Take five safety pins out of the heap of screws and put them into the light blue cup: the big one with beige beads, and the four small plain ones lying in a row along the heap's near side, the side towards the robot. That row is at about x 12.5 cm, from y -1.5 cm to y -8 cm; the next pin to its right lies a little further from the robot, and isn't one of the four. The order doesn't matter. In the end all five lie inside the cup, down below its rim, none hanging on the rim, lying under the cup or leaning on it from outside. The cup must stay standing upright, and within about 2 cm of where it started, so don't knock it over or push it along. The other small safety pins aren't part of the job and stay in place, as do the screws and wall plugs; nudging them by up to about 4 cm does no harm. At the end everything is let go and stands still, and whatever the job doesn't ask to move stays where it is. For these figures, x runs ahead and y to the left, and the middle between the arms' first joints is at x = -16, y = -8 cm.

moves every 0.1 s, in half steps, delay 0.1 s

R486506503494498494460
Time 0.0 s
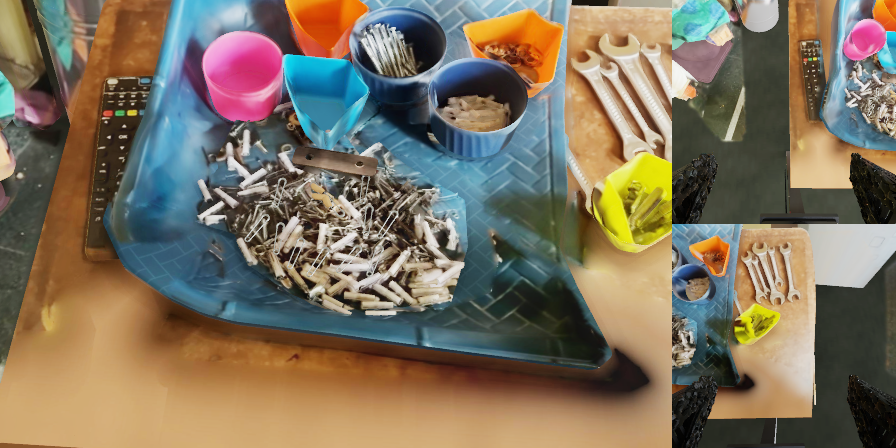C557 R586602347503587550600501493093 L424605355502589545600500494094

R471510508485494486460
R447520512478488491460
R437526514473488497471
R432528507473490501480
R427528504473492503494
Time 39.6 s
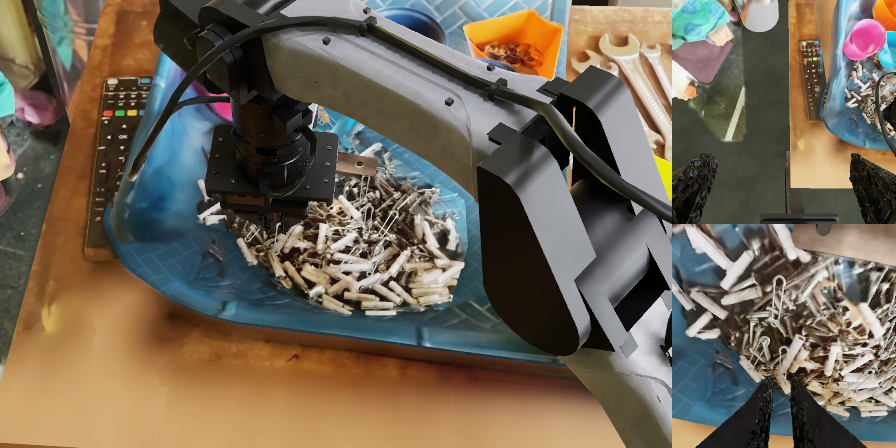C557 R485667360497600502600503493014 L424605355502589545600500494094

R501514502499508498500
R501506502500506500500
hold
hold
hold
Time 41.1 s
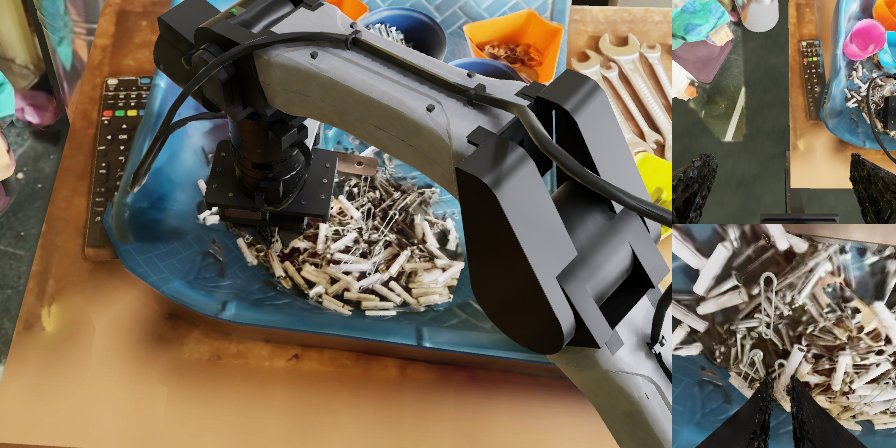C557 R486672359499600500599501488014 L424605355502589545600500494094

R506538492493500492500
R506538492493500492485
R506538492493500492485
R506538492493500492495
R506538492493500492495
R506536492494500494495
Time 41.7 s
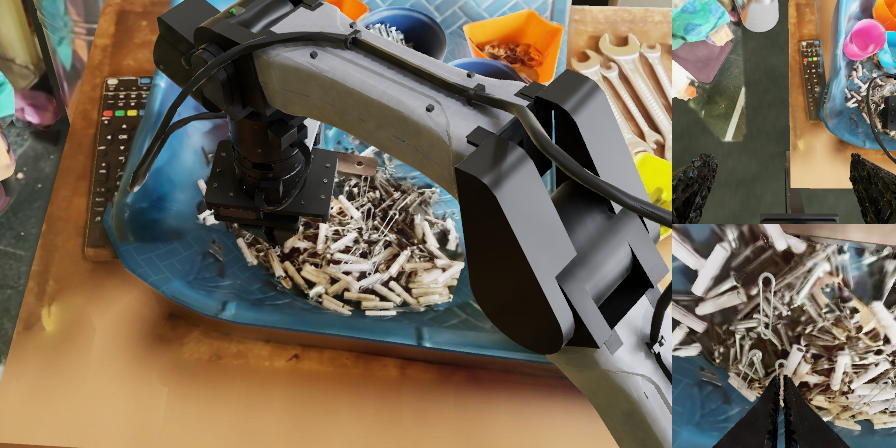C557 R486672359500600500599500488005 L424605355502589545600500494094

R506502492496498495495
R506468492497498497495
R517442507500494500495
R530418524501490502495
R533402546509480507495
R533394565515472512495
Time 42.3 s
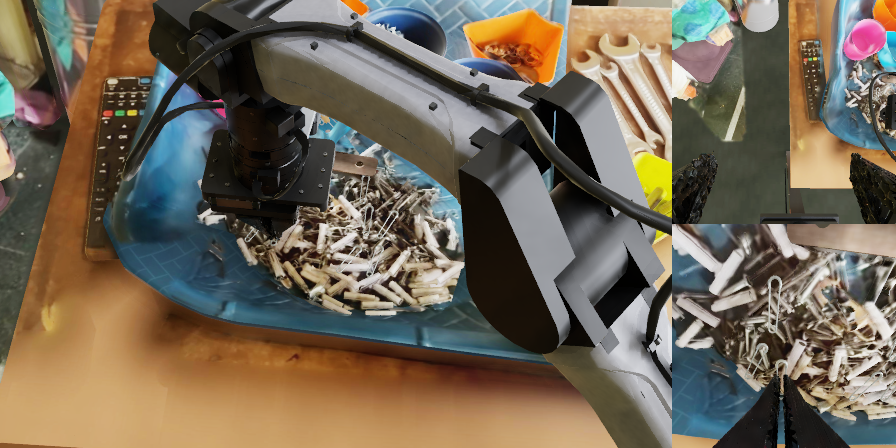C557 R485665362497600502600503491005 L424605355502589545600500494094

R533412575521472512495
R526422580524470513495
R519446559520476510495
R516452569525474510495
R516456581529474511495
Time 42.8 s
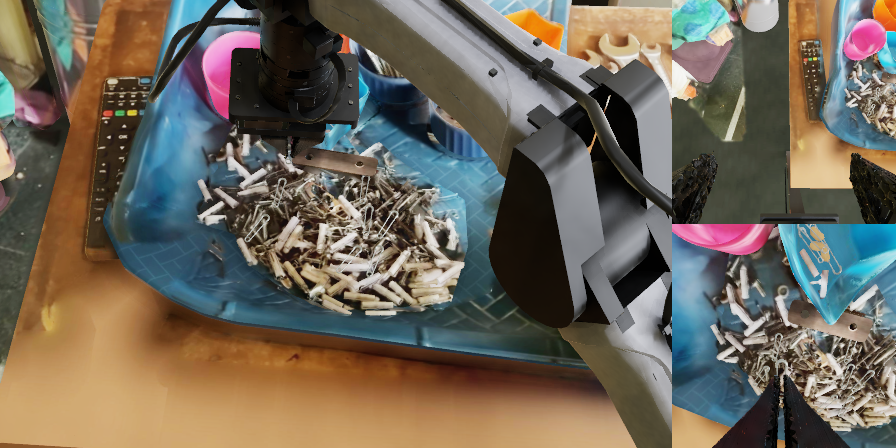C557 R489656374490599511599510505005 L424605355502589545600500494094

R513454580529478511495
R514454595534476511495
R513456604538474512495
R511464592535476509495
R514482595534474507495
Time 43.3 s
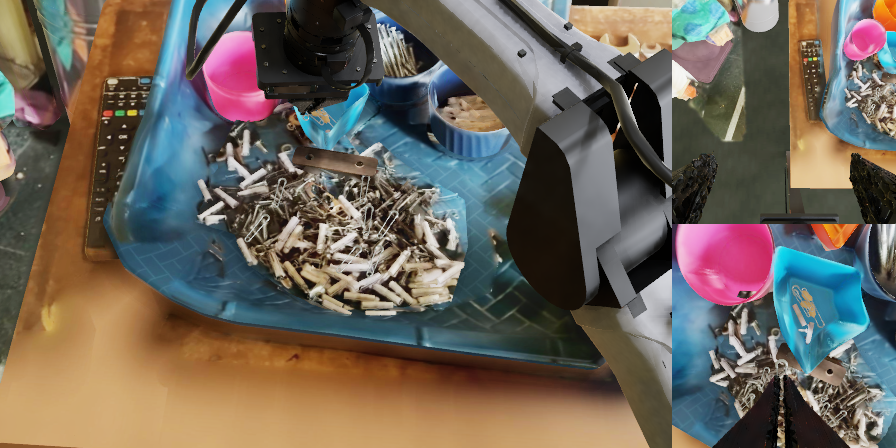C557 R492653387483596523597513519005 L424605355502589545600500494094

R518496598535470503495
R515512590534466499495
R514524582530466496495
R507528563527472497495
R498522554523476498495
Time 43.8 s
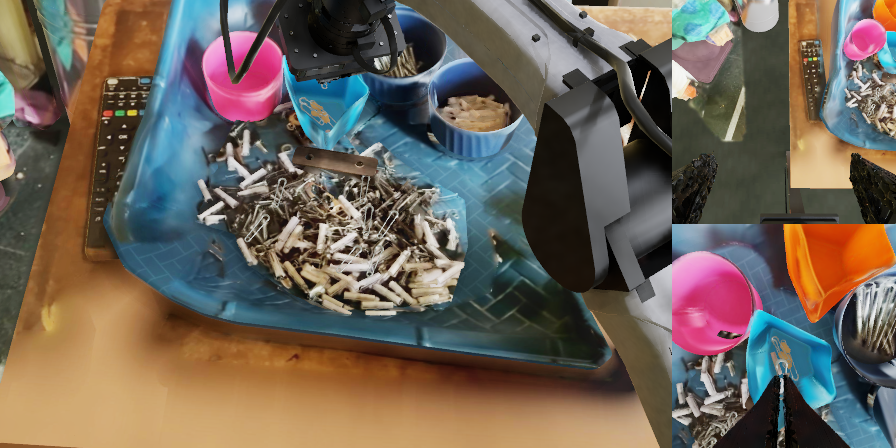C557 R495659398481593531593508536005 L424605355502589545600500494094

R496506542520482502495
R491494535518488504495
R492492526516492503495
R492494520513494502495
R490486520512494504495
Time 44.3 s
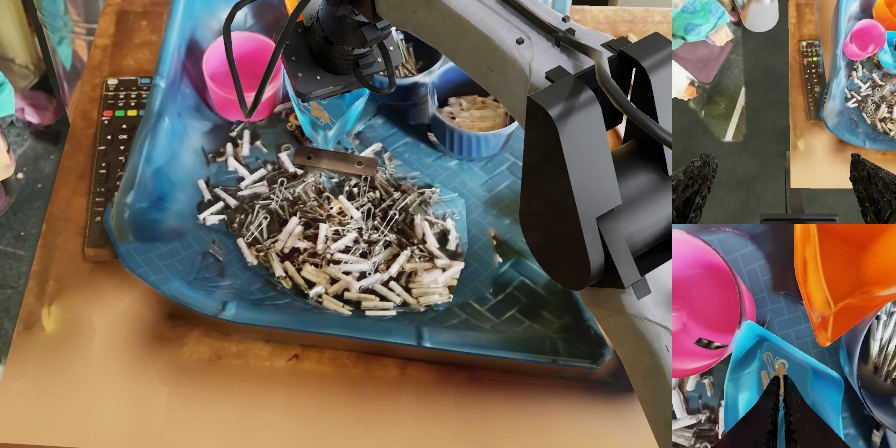C557 R494666400480593531591505542005 L424605355502589545600500494094

R493484515510494503495
R495484510509494501495
R496488506506494500495
R496490501504494499495
R492488503504494501495
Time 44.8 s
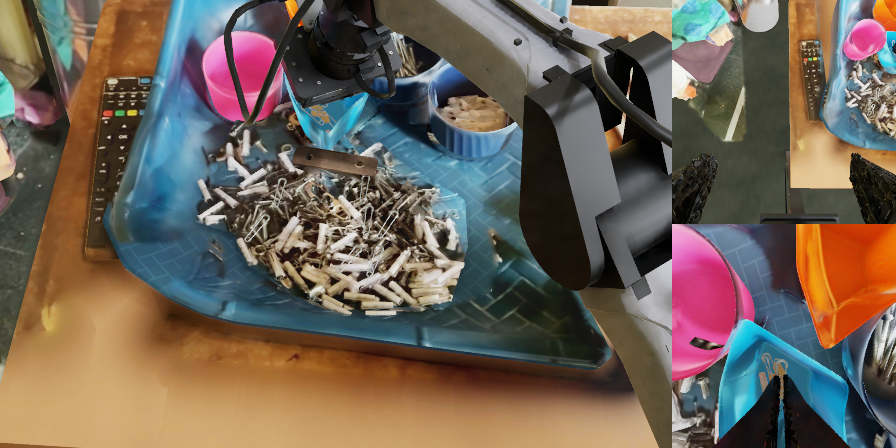C557 R494667399480593531590505542005 L424605355502589545600500494094

R492486503504494501495
R494486502506494500495
R495486504506494500495
R495486504506496500495
R494478508507496502495
R494478508507496502495
R494478508507496502495
R495478510507496502495
R495478510507496502495
R494478508507496502495
R494478508507496502495
R495478510507496502495
R494478508507496502495
R494478508507496502514
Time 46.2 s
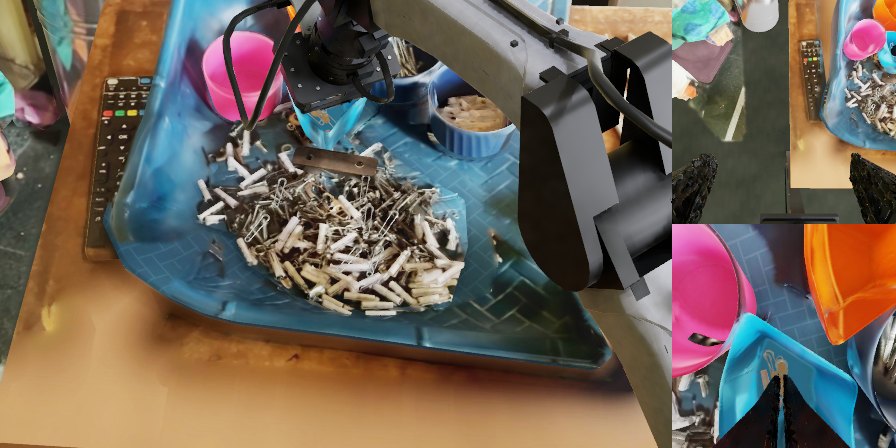C557 R494668399481593530590505543005 L424605355502589545600500494094

R494478508507496502510
R494478508507496502508
R494478508507498502500
R494478508507498502500
R494478508507498502500
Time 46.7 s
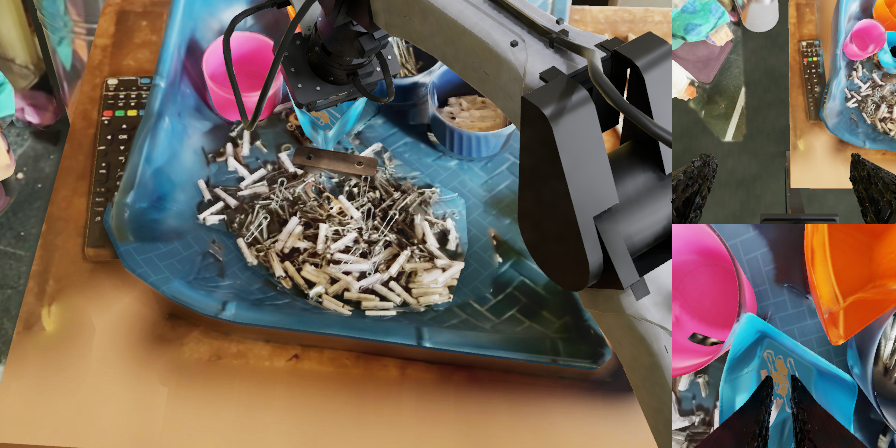C557 R494668398481593530590504543015 L424605355502589545600500494094

R491458510508498504500
R489438512510498505500
R488392502512502509500
R490360491510506511500
R490362459500520513500
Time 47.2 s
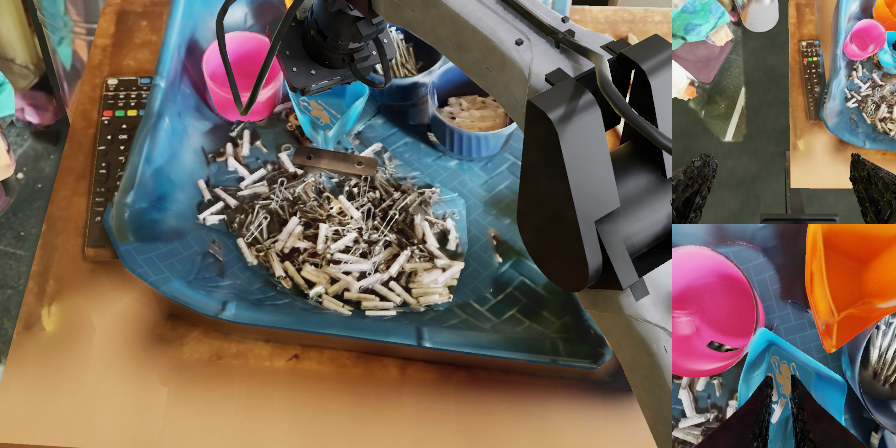C557 R492660400478592533590505544015 L424605355502589545600500494094

R489362438491532518500
R491400414482542515505
R492422405477546512505
R494438405474548509500
R498454405472548506500
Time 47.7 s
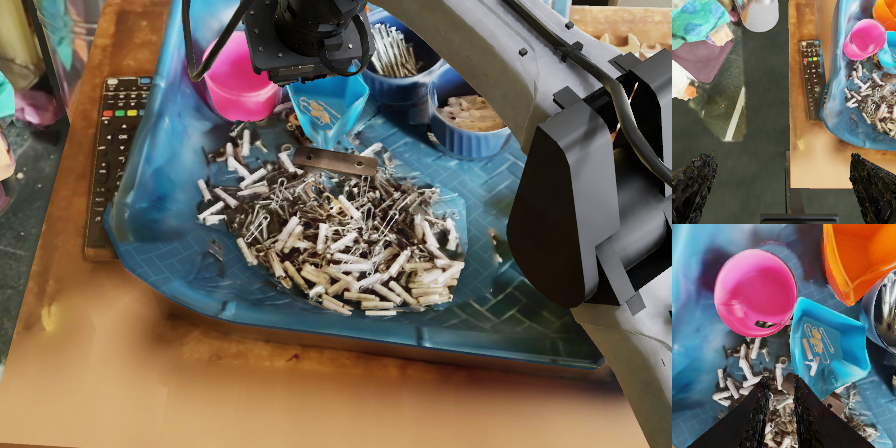C557 R487650387479594527596515524019 L424605355502589545600500494094

R500466404472550504500
R498466403473552503500
R494470405475556502500
R491472410478556504500
R488490430482558504500
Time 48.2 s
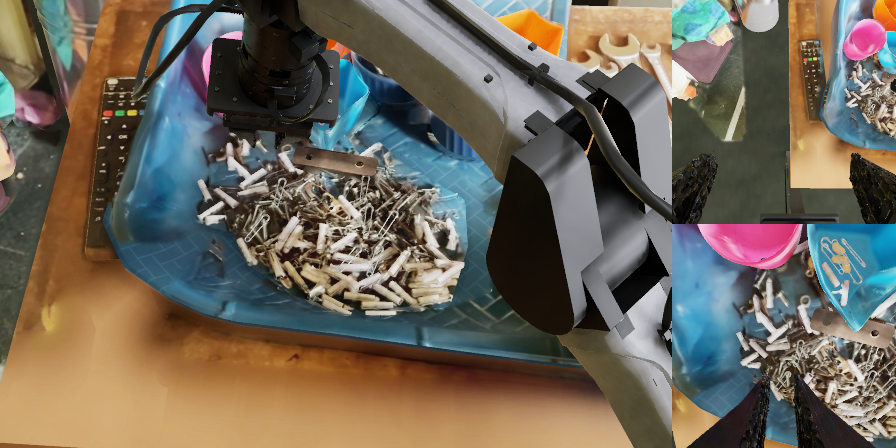C557 R482655371486598515599515494019 L424605355502589545600500494094

R490508446484558503500
R493500468491546503500
R498504484494542502500
R501510491494536502500
R504522492493534498500
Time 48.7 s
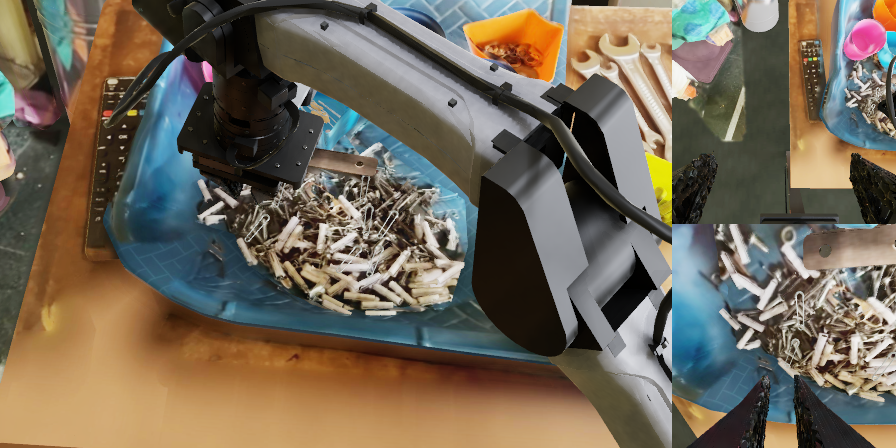C557 R480660363490599509594512468019 L424605355502589545600500494094

R504526492493528498500
R500524494495522498500
R502528493495520498500
R502528495495518498500
R503526497495518498500
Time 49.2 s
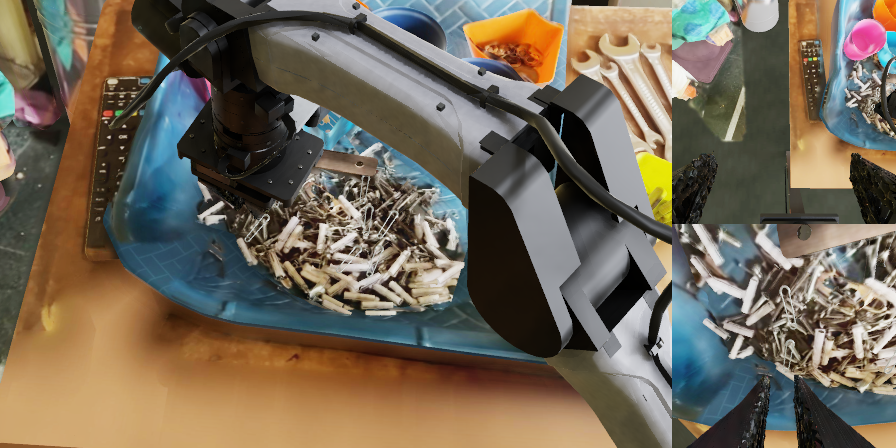C557 R480664362492599507589510455019 L424605355502589545600500494094

R504524499497518497500
R504522499497516499500
R505520496497514497500
R507518495497512497500
R505510496497508499500
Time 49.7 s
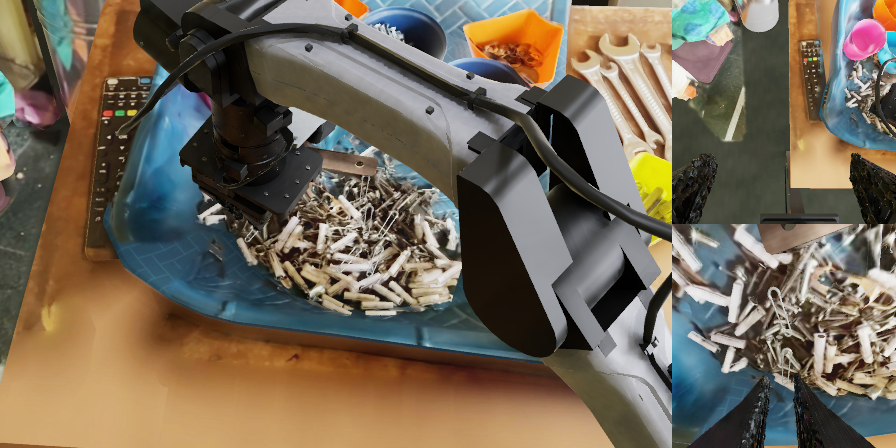C557 R480668363493600506585509449019 L424605355502589545600500494094

R505508496497506499500
R503504497
R503502497
R503502497
R503502497
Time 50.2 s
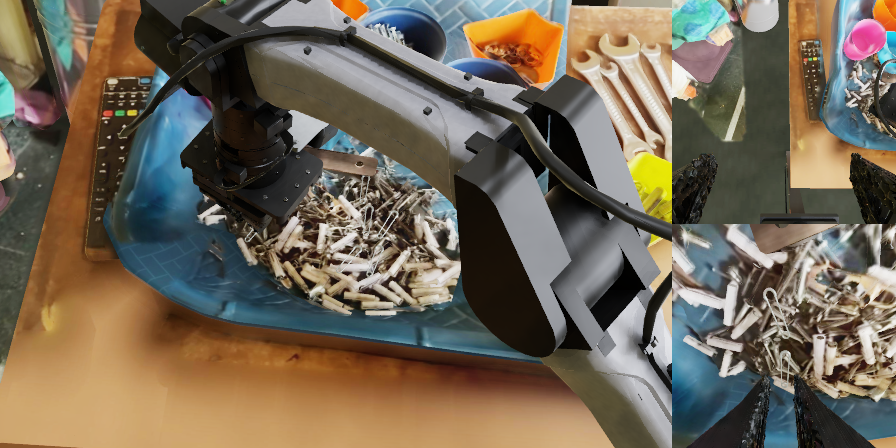C557 R480668363493600506584509447019 L424605355502589545600500494094

R503502497
R503502497
R503502497
R503502497
R503502497
R503502497
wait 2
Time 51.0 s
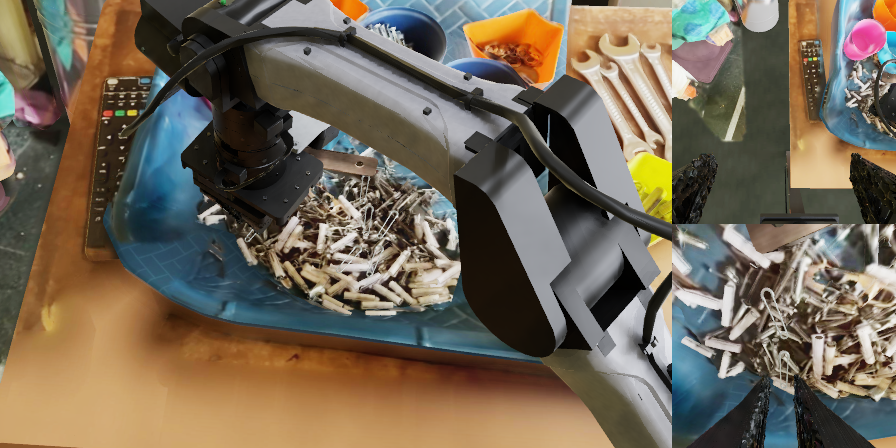C557 R480669362494600506584509446019 L424605355502589545600500494094

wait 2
R501506497499500498500
R503514497497498497500
R503520497496498495500
R503524497496498495500
R502524495496498495500
R502520495496498495500
R502524495496498495500
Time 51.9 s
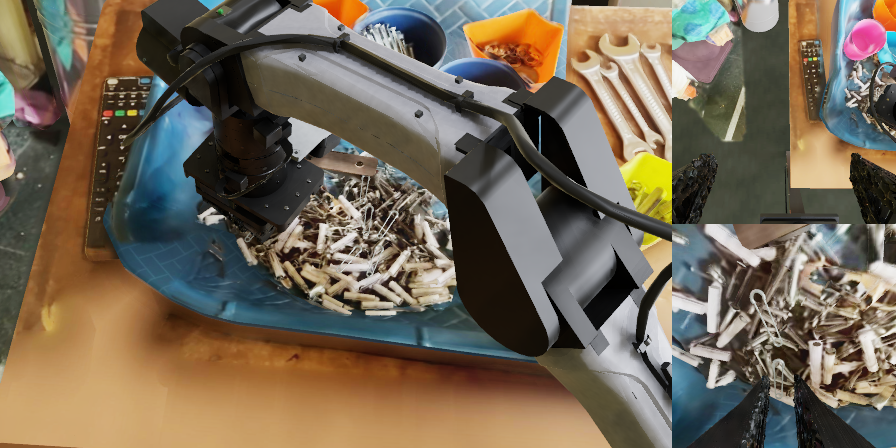C557 R481671362495600504584506446019 L424605355502589545600500494094

R504532494494498494500
R506538494493498492500
R506544492493498492500
R506544494493498492480
R506544492493498492480
R504542494493498492493
R502542495494498494495
R502542495494498494495
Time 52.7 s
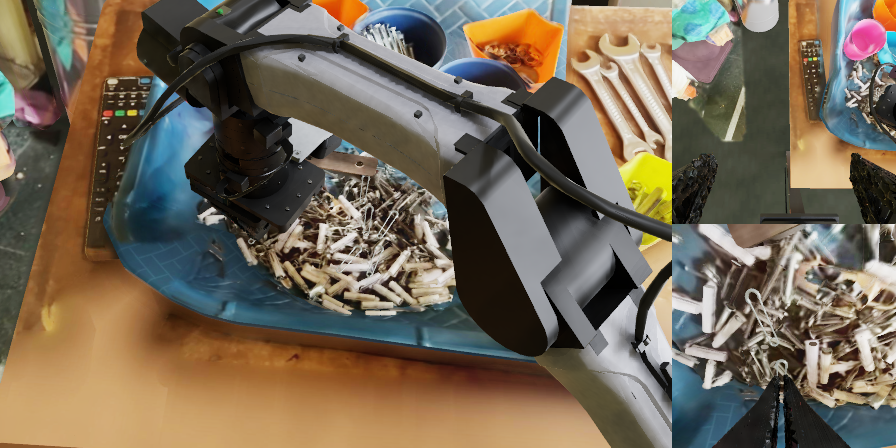C557 R481672362496600504584505446005 L424605355502589545600500494094

R502542495494498494495
R502506495496498495495
R503472497499498498495
R515446512502488499495
R529422528504478501495
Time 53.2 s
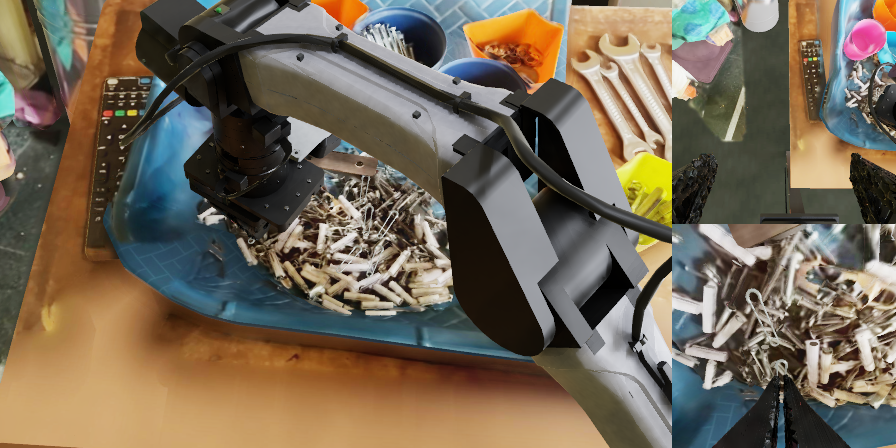C557 R481670362496600503584505446005 L424605355502589545600500494094

R532410544510464503495
R539414550512456504495
R542428564517454505495
R538436571521452505495
R529438581528450507495
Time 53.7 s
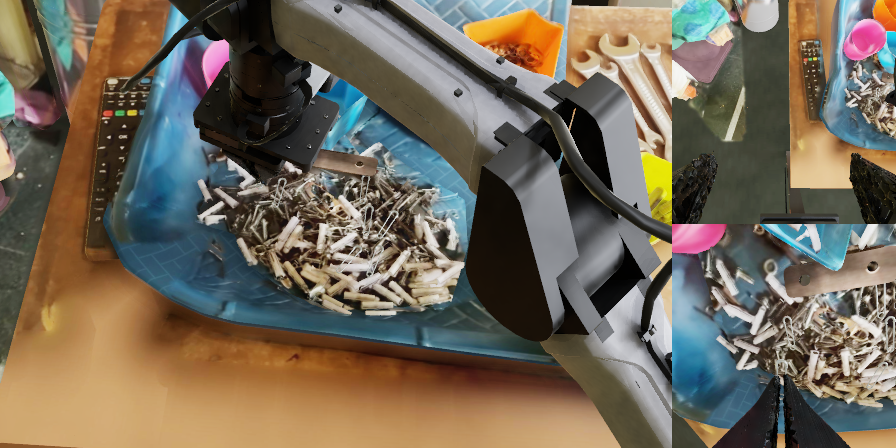C557 R484658371490599511593513466005 L424605355502589545600500494094

R522442588532452508495
R526458591534450505495
R528466596536450504495
R526472603539448503495
R526478605540448501495
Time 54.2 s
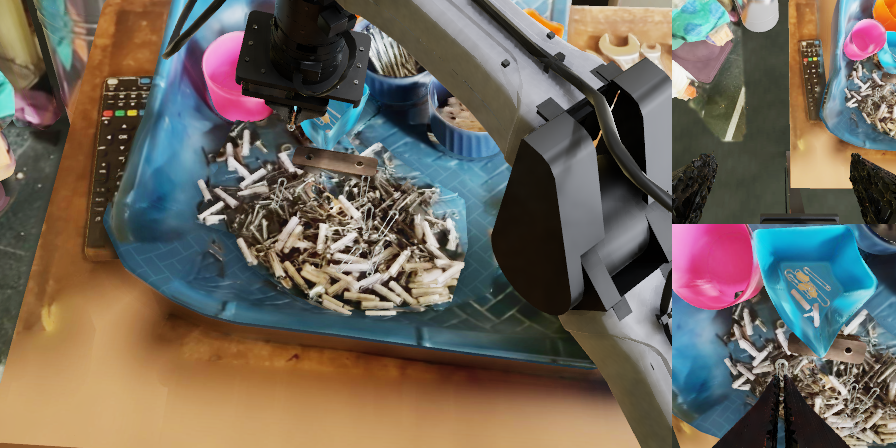C557 R491654386484596521599517497005 L424605355502589545600500494094

R525484600539446497495
R519488595540446494495
R515506584537444491495
R511524574534444488495
R504534560528454490495
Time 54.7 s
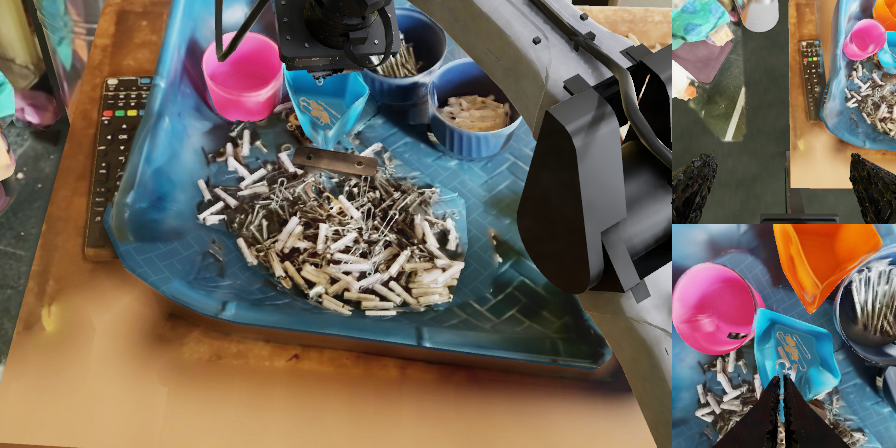C557 R495657396481594529596511527005 L424605355502589545600500494094

R498528554528462494495
R495512546523474498495
R492504537519484500495
R489492534518490502495
R488500526514492504495
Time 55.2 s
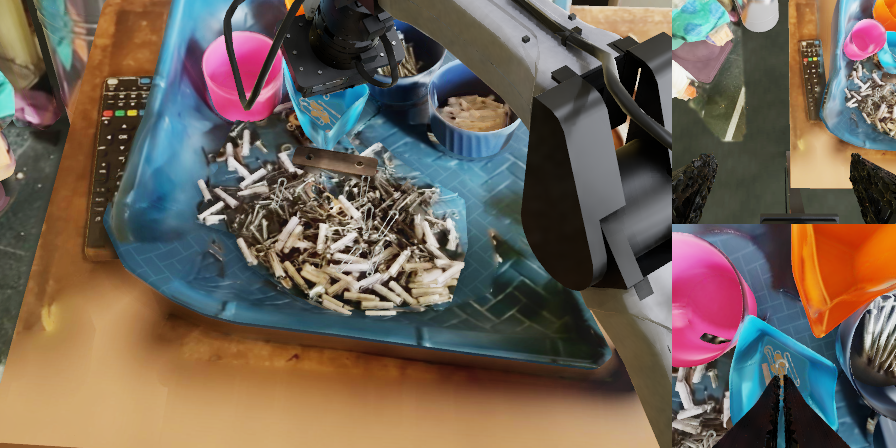C557 R495663399480593531591505541005 L424605355502589545600500494094

R490504519511494502495
R493502515509494501495
R493494515509494501495
R491490512507494502495
R490494508506494500495
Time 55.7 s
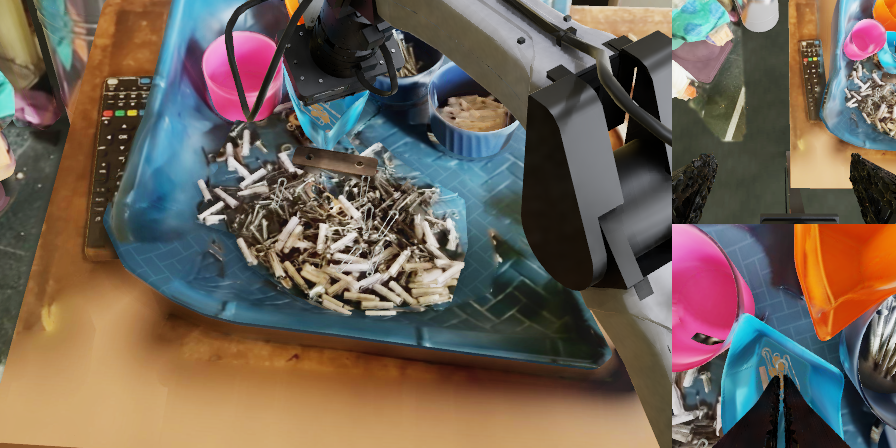C557 R495666399481593530591505542005 L424605355502589545600500494094

R492494507506494500495
R492494507506494500495
R492494507506496500495
R493492509506496500495
R493492509506496500495
R493492511506496500495
R493492511506496500495
R495492510506496500495
R493492511506496500495
R493492511506496500495
R493492511506496500495
R493492511507496502495
R493492511507496502495
R493492509505496502514
R495492510506496500510
R495492510506496500507
R495492510506496500500
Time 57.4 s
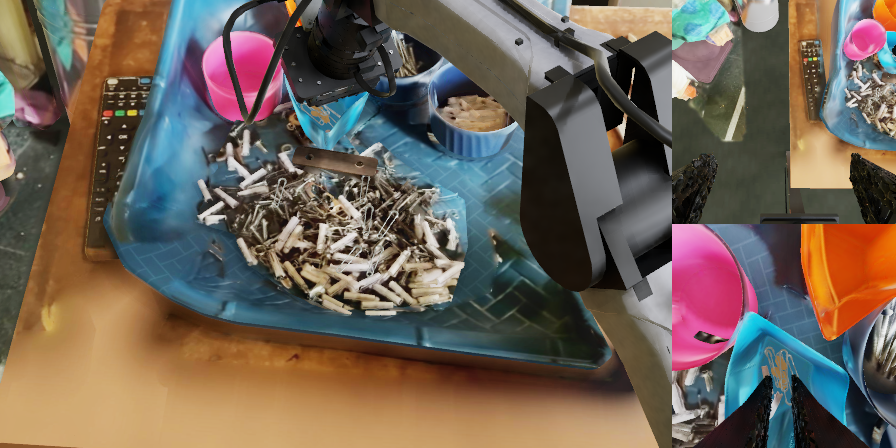C557 R495666398481593530590504543015 L424605355502589545600500494094

R493492509505498502500
R493492509505498502500
R493492511505498502500
R498464505507498502500
R500434500507498502500
R506392494510498503500
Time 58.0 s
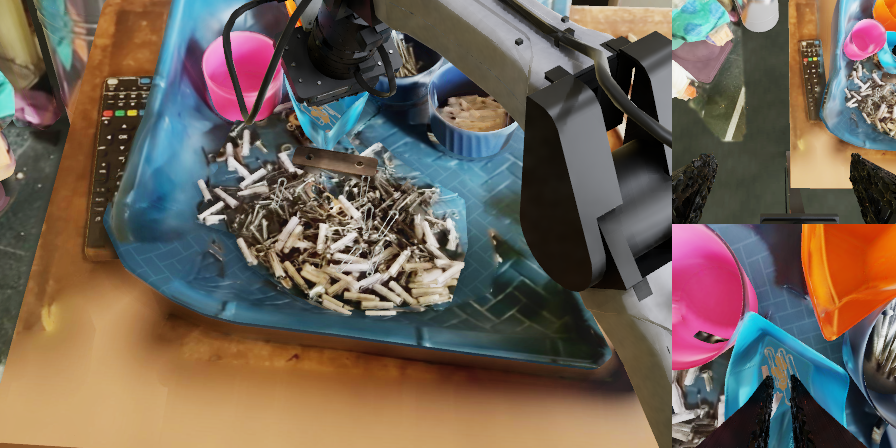C557 R495666398481594530590504543014 L424605355502589545600500494094

R509350488513498506500
R519354470510498505500
R531360451507498502500
R539368442507498502540
R540384439507498502540
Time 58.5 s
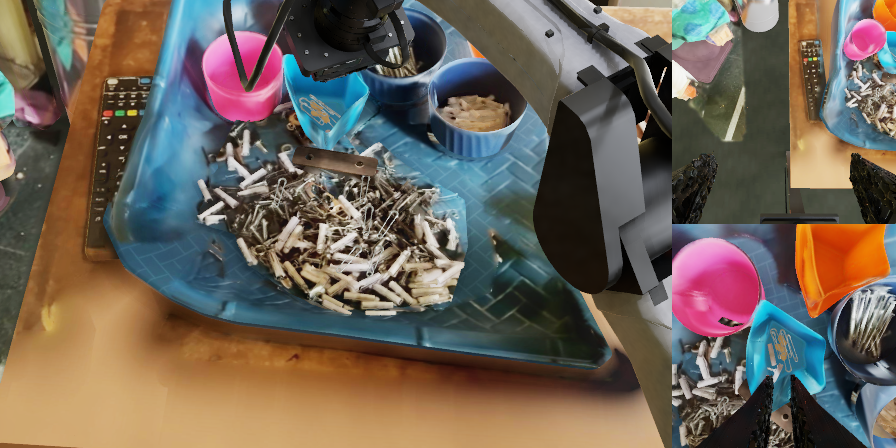C557 R498650393481593530590505543033 L424605355502589545600500494094

R535406448510498503526
R527418457510498505506
R519430470512498504500
R511434483513498506500
R504452494512498504500
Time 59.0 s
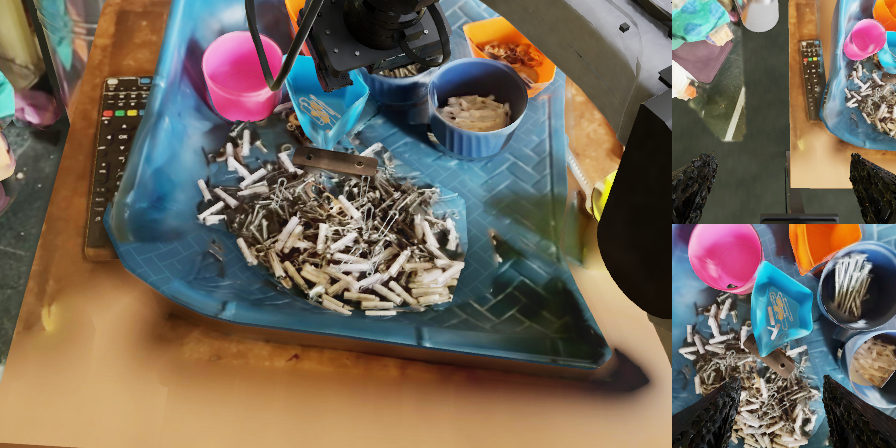C557 R503644385482594528590504543059 L424605355502589545600500494094

R502464499510498505500
R500472500508498504500
R497472503508498504500
R496474508510498503500
R496480508508498504500
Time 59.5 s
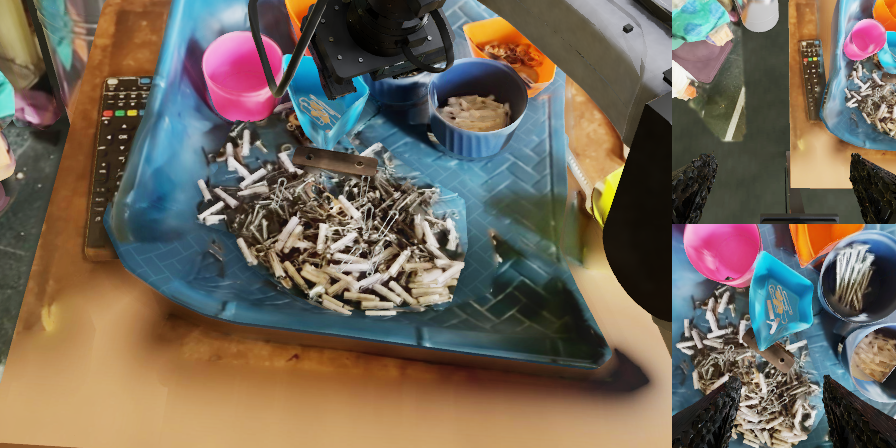C557 R503645384483595527590504543059 L424605355502589545600500494094

R496484508507498502500
R496490508507498502500
R496490508507498502500
R496490508505498502500
R494486508508498504500
R495486510508498504500
R495486510507498502500
R495484510508498504500
R495484510508498504500
R495484510508498504500
R495484510507498502500
R495484510507498502500
R495484510508498504500
R495484510508498504500
R495484510508498504500
R495484510507498502500
R495484510507498502500
R495484510507498502500
R495484510507498502500
R495484510508498504500
R495484510508498504500
R495484510508498504500
R496486508507498502500
R496486508507498502500
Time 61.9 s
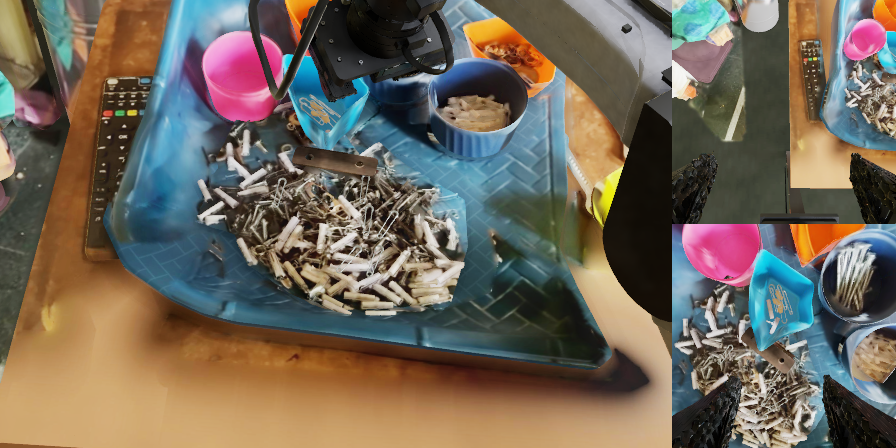C557 R503645384483595527590504544059 L424605355502589545600500494094

R496486508505498502500
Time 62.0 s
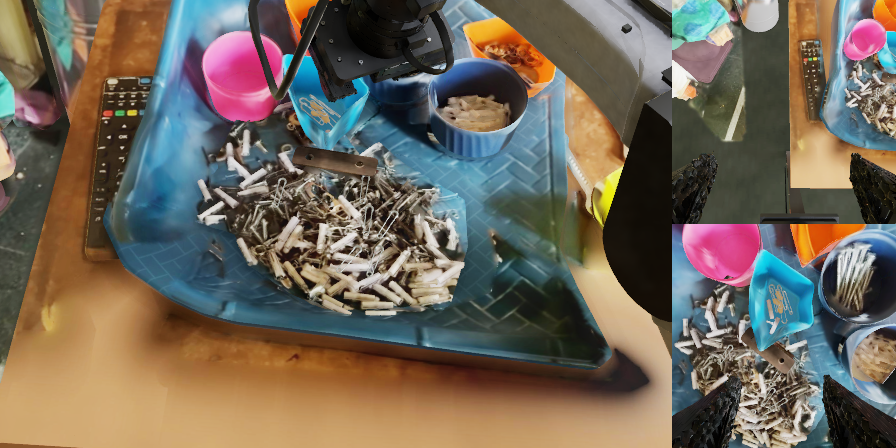C557 R503645384483595527590504544059 L424605355502589545600500494094

done
